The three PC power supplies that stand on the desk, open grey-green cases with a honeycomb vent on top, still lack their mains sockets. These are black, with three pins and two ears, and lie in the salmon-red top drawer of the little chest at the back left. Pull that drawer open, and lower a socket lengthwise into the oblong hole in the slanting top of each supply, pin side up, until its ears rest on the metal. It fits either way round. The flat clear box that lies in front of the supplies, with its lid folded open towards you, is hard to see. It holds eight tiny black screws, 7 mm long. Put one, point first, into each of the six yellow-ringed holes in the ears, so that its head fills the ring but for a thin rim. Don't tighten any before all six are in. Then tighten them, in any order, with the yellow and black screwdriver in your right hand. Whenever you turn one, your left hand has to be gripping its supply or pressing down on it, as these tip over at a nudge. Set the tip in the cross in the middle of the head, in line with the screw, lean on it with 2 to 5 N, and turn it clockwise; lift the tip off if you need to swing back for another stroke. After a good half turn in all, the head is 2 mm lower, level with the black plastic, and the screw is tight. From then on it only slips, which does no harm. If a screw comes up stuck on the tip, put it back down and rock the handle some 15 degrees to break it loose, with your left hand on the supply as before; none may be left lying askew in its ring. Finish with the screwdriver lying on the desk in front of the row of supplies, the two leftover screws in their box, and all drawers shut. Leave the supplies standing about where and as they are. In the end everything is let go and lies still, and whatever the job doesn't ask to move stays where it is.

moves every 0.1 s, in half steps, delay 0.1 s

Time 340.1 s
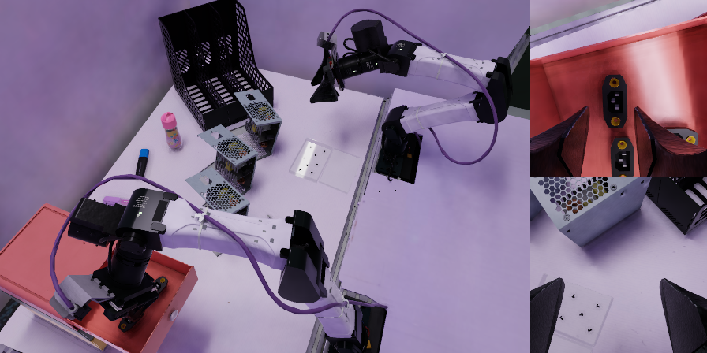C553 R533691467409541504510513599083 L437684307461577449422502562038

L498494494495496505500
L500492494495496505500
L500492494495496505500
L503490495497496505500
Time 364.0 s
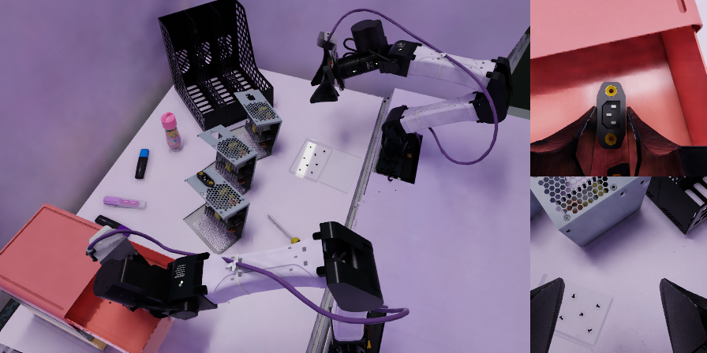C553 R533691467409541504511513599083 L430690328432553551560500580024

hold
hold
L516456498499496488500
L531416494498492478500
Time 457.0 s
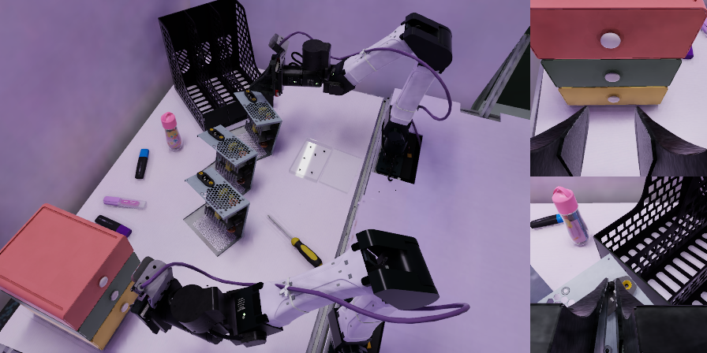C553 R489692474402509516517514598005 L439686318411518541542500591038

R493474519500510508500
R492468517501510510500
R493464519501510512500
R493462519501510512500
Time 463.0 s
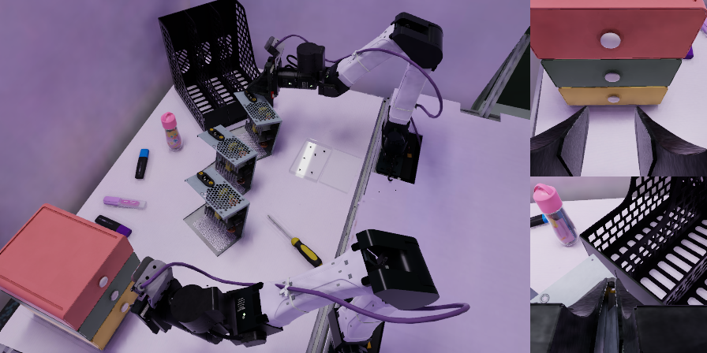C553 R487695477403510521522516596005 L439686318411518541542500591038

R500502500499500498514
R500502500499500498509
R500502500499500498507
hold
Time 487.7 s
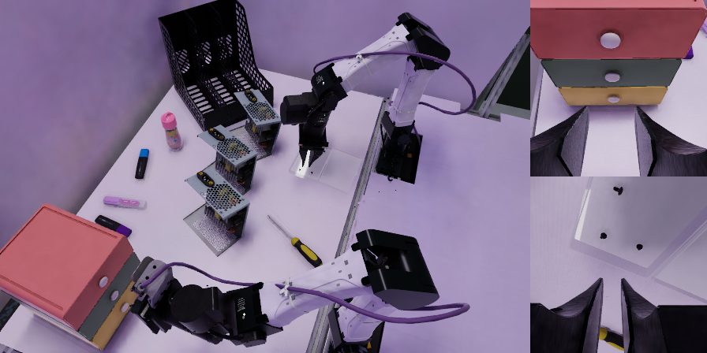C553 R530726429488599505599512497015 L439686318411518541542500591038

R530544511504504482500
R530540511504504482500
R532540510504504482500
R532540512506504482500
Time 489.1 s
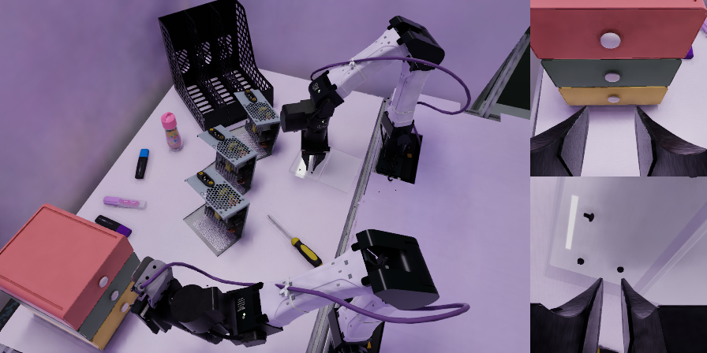C553 R534732431496600507600504494015 L439686318411518541542500591038

R506506507
R505504503
R503502503
R503502503
R503502503
R502502501
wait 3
R502504501501500498500
R504508501
R507512502502500493500
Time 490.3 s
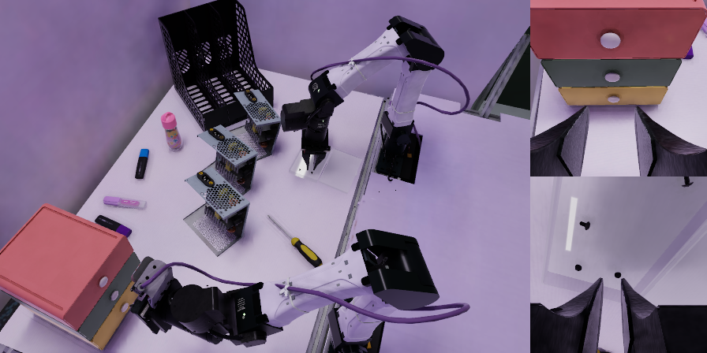C553 R534733432498600507600503494015 L439686318411518541542500591038

R507516502502500493500
R505516503502500491500
R502510501
R501504502
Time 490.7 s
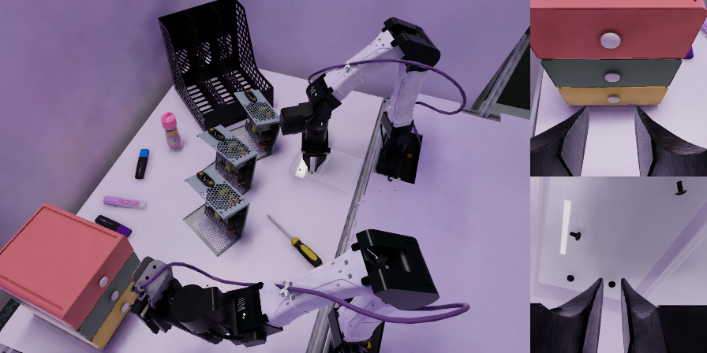C553 R536735432502600508600499494015 L439686318411518541542500591038

hold
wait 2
R498500501500500500495
R498500501500500500495
R498500501502500499494
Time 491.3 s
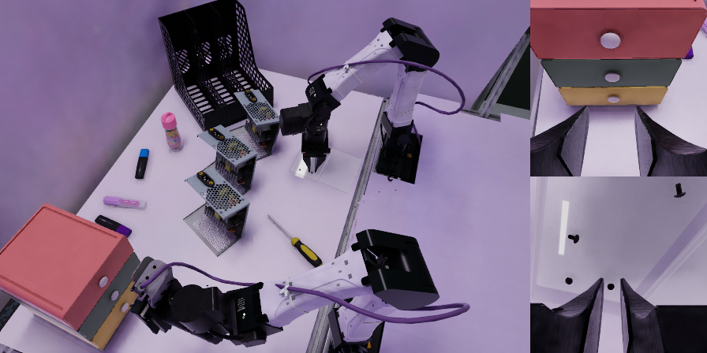C553 R536735432502600508600498494010 L439686318411518541542500591038

R498500501500502500495
R498500499500502500495
R494500500501502502495
R494500500501500502495
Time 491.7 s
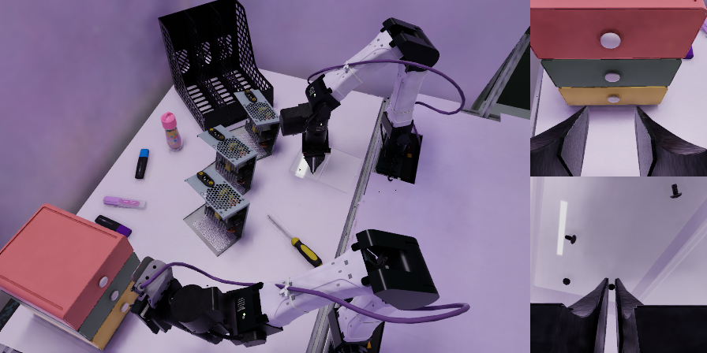C553 R536735432503600508600498494005 L439686318411518541542500591038

R496500499
R496500499501500502506
R496500499
R496500499
R496500499
R496500499
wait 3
R499448511509488502500
R501396520515476502500
R451354519522458527500
R410332518524446551500
R392336515530440564500
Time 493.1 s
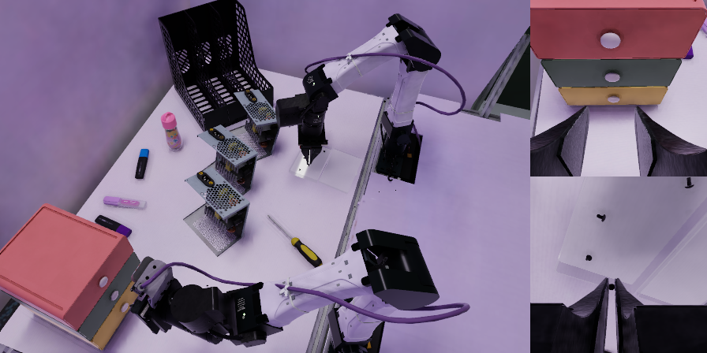C553 R528721434491599514599508506005 L439686318411518541542500591038

R387348512534438565500
R385358510540442566500
R374358509544446571500
R366352509549452576500
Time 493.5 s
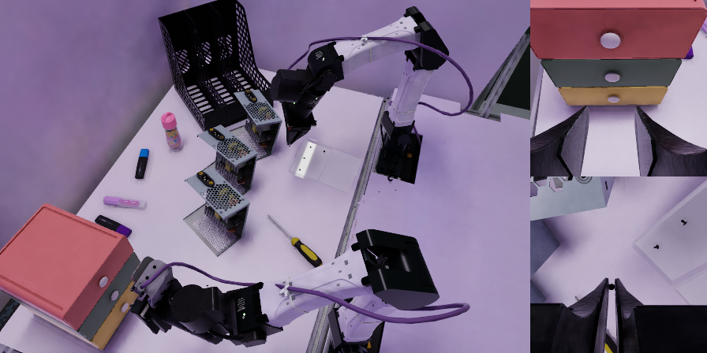C553 R515706436465591520591528531005 L439686318411518541542500591038

R361344508553456581500
R356336510558464584500
R354332510559470588500
R354338510561482587500
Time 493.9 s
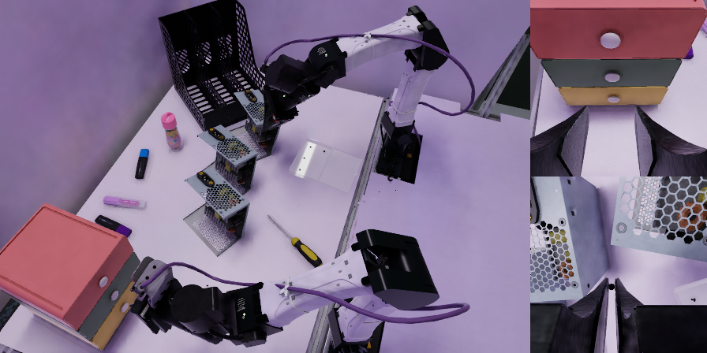C553 R495692437433568530568541560005 L439686318411518541542500591038

R356346510562490585500
R368380509558498576500
R380408507553504566500
R405438507543508553500
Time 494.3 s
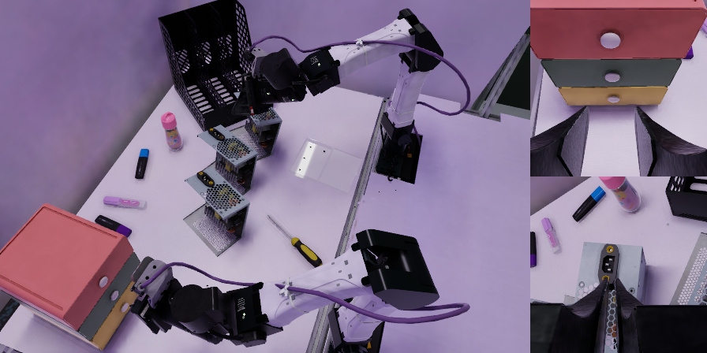C553 R475680439415535539551541576005 L439686318411518541542500591038

R422456502535508545500
R445472496525506533500
R461486494519504524500
R481500493513502511500
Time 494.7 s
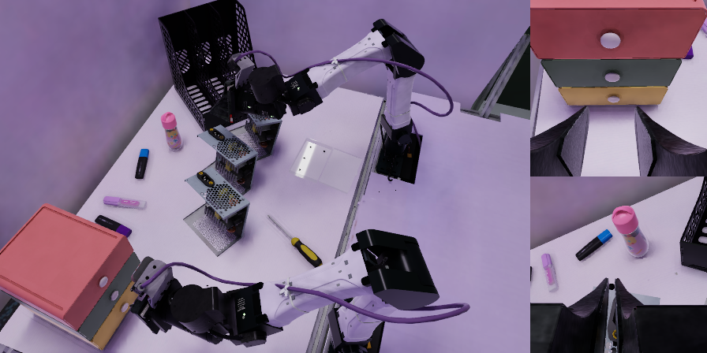C553 R464683440413519546550533580005 L439686318411518541542500591038

R494516491511500501500
R504522491507498496500
R508524490506498492500
R508518490503496495500
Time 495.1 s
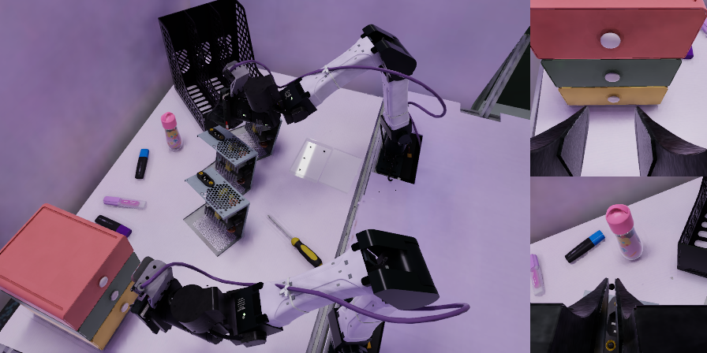C553 R463688441415520548552528581005 L439686318411518541542500591038

R508512490
R508502490
R505498488
R503492489
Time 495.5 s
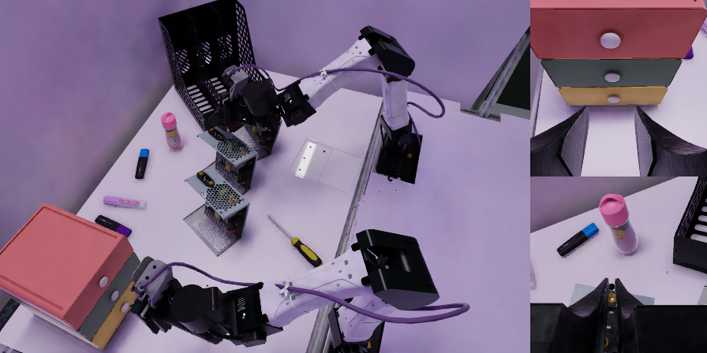C553 R464691441415522548553526581005 L439686318411518541542500591038

R503490489
R503490489
R503488489
R503488489
R501484489
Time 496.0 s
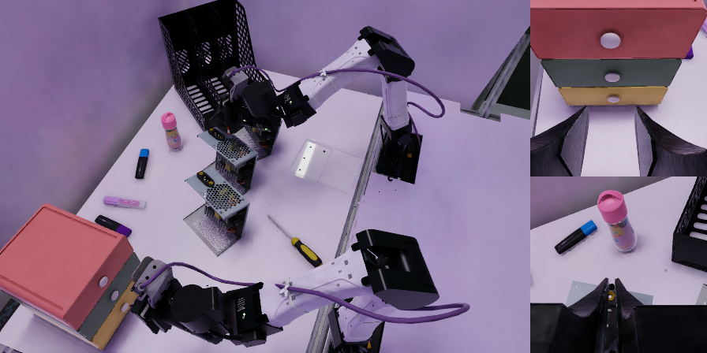C553 R464692440415522548552525582005 L439686318411518541542500591038

R500480492
R499480496
R499480498
R500484500
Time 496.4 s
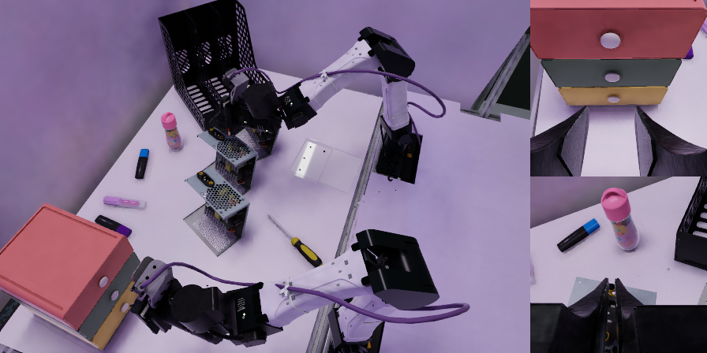C553 R464692439415521547552525582005 L439686318411518541542500591038

R502486499
R502488499
R502488499
R500492500
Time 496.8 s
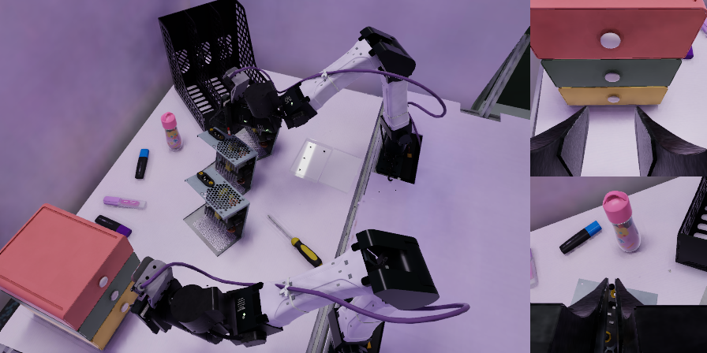C553 R464691439414521547551526582005 L439686318411518541542500591038

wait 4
R498512501501502496500
R498518501
R496524501502502493500
R496530499502502493500
R496536499504502491500
R494542500504502491500
R494544500503502489500
R494544500503502489500
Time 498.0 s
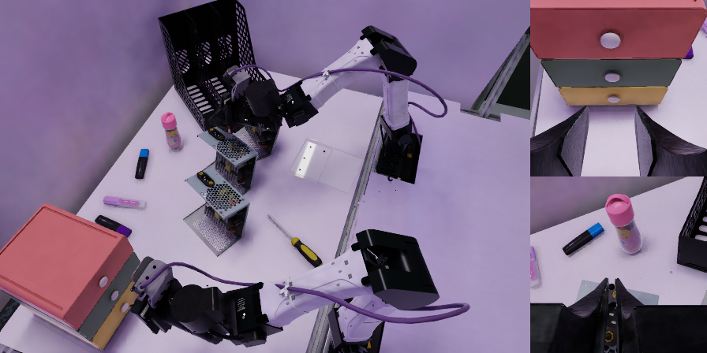C553 R464690439414520547551527582005 L439686318411518541542500591038

R494542500504502491500
R496538499504502491500
R496536499504502491500
R496532499504502491500
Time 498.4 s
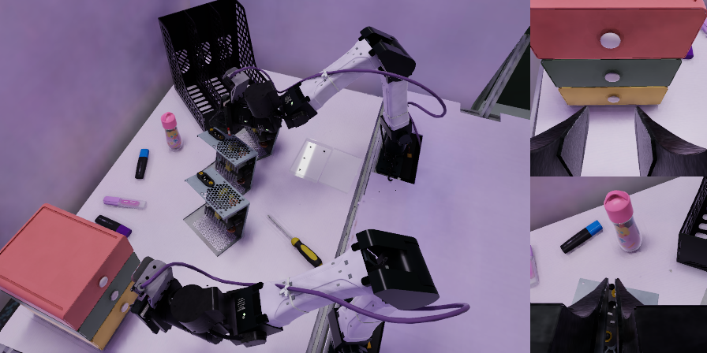C553 R464692439414521547551525582005 L439686318411518541542500591038

R498520501
hold
R500496500
R500496500
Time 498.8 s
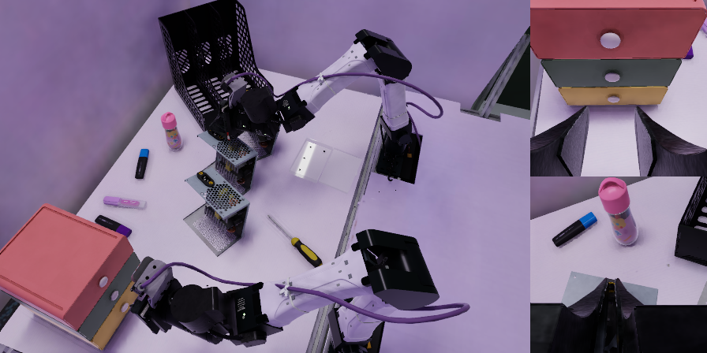C553 R464696439415523547552523582005 L439686318411518541542500591038

R500496500
R498496501
R498496501
R499496502
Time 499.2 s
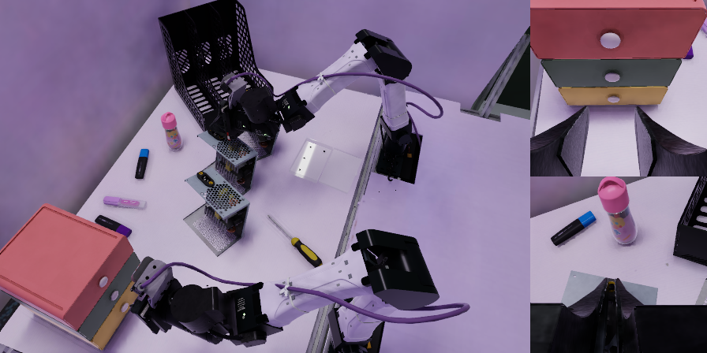C553 R464696439415524547552522582005 L439686318411518541542500591038

R499496502
R499496502
R501496502
R499496502
R499496502
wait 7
R500496500499500502514
R500496500499500502509
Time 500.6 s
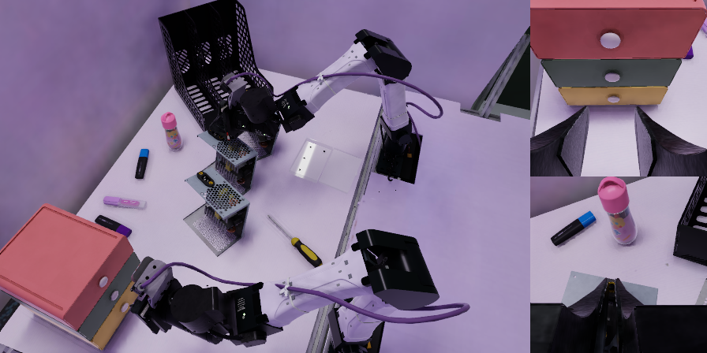C553 R464696439415524548552522582006 L439686318411518541542500591038

R500498500499500502507
hold
hold
hold
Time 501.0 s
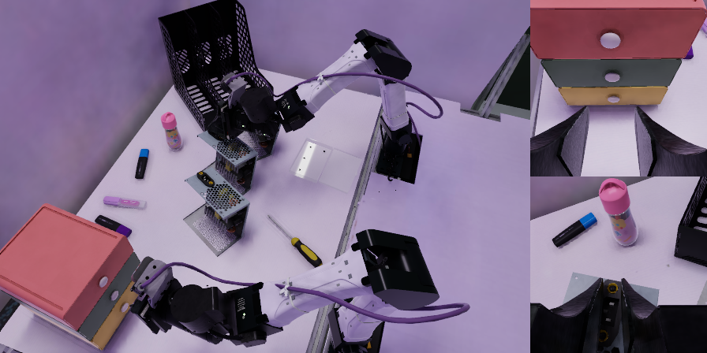C553 R463695439415523547552523582015 L439686318411518541542500591038

hold
hold
hold
hold
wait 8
